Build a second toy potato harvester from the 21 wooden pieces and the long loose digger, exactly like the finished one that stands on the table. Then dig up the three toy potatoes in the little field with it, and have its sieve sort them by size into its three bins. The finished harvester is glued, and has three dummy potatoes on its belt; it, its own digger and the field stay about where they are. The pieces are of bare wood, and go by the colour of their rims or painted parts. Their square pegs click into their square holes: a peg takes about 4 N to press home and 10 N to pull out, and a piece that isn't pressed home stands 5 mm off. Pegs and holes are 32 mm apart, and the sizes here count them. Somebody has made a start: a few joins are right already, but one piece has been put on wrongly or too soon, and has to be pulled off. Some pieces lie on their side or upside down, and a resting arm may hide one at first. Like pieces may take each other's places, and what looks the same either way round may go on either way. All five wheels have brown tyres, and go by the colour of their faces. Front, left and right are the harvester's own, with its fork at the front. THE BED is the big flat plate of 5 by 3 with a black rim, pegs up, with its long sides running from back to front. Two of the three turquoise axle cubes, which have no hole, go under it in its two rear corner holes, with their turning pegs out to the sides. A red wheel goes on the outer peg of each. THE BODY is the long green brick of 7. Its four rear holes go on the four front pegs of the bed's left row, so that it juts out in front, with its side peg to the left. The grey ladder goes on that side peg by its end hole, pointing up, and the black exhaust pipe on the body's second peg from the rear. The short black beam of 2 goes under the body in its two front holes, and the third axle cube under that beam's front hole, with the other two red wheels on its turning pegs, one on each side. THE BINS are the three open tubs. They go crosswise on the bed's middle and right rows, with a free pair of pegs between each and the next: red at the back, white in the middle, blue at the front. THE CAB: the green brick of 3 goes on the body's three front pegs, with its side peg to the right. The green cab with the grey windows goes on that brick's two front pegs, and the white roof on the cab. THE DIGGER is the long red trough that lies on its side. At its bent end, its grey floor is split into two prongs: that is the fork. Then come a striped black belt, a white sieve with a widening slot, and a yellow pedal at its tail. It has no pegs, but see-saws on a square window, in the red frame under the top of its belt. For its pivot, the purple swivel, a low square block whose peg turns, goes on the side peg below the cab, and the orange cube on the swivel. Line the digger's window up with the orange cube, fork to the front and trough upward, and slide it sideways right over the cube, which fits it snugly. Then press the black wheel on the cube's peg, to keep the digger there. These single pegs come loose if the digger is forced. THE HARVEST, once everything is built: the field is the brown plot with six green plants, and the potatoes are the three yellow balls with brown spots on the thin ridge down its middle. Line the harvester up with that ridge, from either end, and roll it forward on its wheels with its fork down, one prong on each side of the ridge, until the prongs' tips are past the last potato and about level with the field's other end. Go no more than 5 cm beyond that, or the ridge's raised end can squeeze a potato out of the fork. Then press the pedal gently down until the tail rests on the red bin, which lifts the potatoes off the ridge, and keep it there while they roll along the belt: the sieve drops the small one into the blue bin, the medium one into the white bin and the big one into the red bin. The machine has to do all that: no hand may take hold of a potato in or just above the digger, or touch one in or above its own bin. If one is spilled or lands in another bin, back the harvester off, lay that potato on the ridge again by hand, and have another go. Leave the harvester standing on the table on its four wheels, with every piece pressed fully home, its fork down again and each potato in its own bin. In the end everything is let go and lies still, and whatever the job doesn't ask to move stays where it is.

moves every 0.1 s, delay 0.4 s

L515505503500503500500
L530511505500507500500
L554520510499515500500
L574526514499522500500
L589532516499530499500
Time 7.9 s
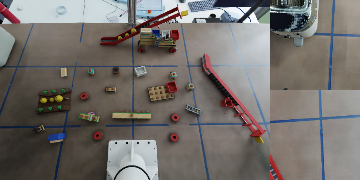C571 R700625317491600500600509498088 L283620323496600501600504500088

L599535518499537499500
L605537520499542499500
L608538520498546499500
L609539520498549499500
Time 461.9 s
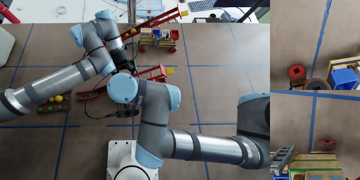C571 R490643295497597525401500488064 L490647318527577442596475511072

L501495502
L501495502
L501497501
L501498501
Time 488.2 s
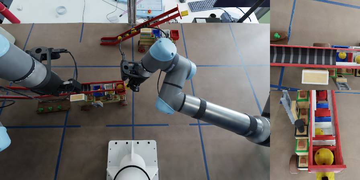C571 R492648306458591493488502599001 L430618287501600501599499513084

R500496499
R500495500
R500495500
R500496500
R500496500
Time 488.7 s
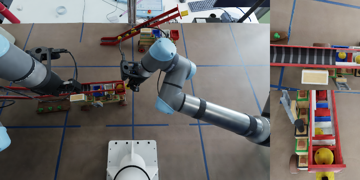C571 R492648306459591493488502599001 L430618287501600501599499513084

R500497501
R500497501
R500498501
R500498501
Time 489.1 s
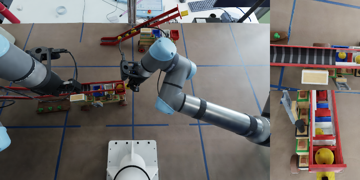C571 R492647305459591493488502599001 L430618287501600501599499513084

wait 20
R500490500
R500479501501499500500
R499468501
R497460501
R495456502
R493455501
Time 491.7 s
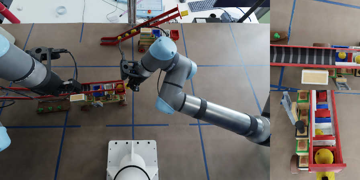C571 R492646306459591493488502599001 L430618287501600501599499513084

R491454501
R490455500
R488455500
R486456499
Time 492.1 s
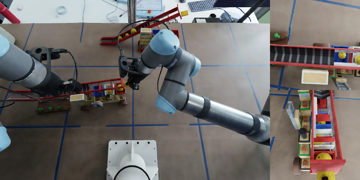C571 R491637305459591493487501599001 L430618287501600501599499513084

R486460500
R486463500
R487468500
R488472500
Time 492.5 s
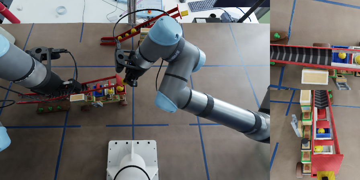C571 R488628305459591493487501599001 L430618287501600501599499513084

R488475500
R489478500
R490479500
R492480500
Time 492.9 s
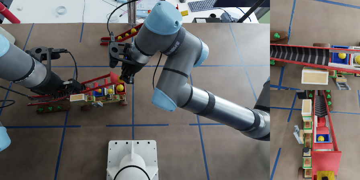C571 R485618305459591493487501599001 L430618287501600501599499513084

R497476501
R502471502
R509458503
R514445503
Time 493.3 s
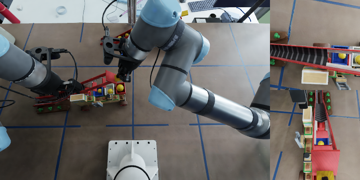C571 R482614305459591493487501599001 L430618287501600501599499513084

R517439504
R518437504
R514452503
R510467502
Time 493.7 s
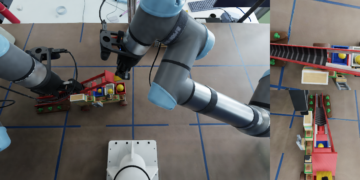C571 R483606305459591493487501599001 L430618287501600501599499513084

R506481501
R503489501
R502495501
hold
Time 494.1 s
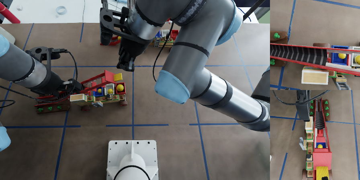C571 R486593305459591493487501599001 L430618287501600501599499513084

hold
R499503500
R499503500
R499503500
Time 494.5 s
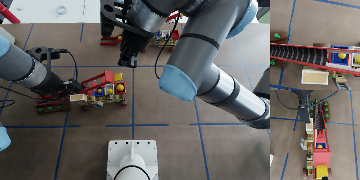C571 R487590306459591494487501599001 L430618287501600501599499513084

R499504500
R500503499
R500503499
hold
hold
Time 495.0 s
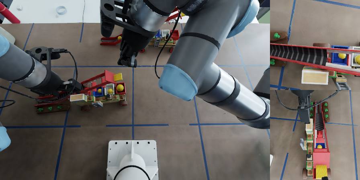C571 R487590306459591494487501599001 L430618287501600501599499513084

hold
hold
hold
R505491500500500500540
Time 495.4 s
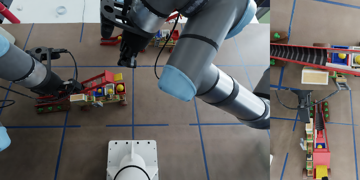C571 R487591306459591494487501599001 L430618287501600501599499513084

R510484500500500500540
R515476500500500500540
R518471501500500500540
R515476501500500500540
R510483501500500500540
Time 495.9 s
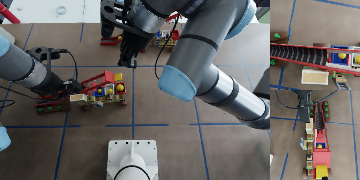C571 R487590305459591493487501599001 L430618287501600501599499513084

R506489501500500501540
R503493501500500501539
R501495501500500501536
R501497501501500500526
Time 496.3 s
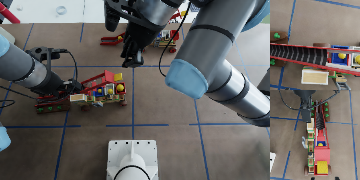C571 R491585306459591493487502599041 L430618287501600501599499513084

R500498501501500500512
hold
hold
hold
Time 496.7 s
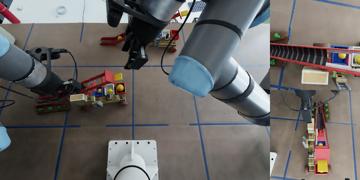C571 R492583306459591493487502599079 L430618287501600501599499513084

hold
hold
hold
hold
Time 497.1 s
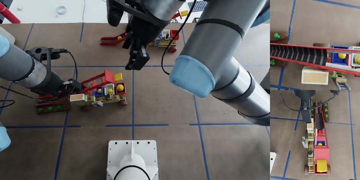C571 R492583306459591494487501599080 L430618287501600501599499513084

hold
hold
hold
hold
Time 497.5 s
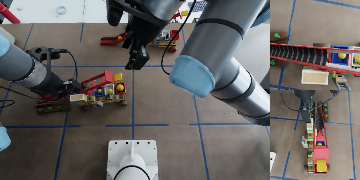C571 R492583306459591494487501599080 L430618287501600501599499513084

hold
hold
hold
hold
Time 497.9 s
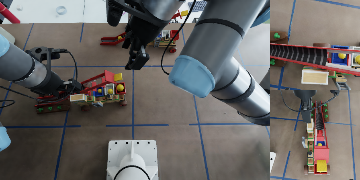C571 R492583306459591494487501599080 L430618287501600501599499513084

hold
hold
hold
hold
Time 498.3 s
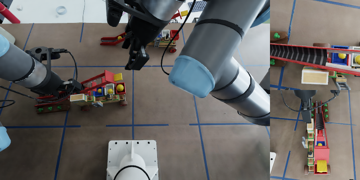C571 R492583306459591494487501599080 L430618287501600501599499513084

done
